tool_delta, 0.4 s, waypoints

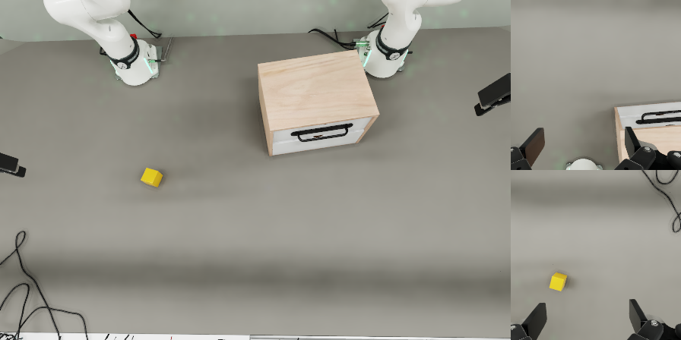R -565 517 183, 2 100 3, -100 2 -3, 89. L 444 444 273, 2 100 8, -100 3 -5, 88. Camera 930, -4 94 34, 100 4 0

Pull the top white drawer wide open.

R495464513507499495468
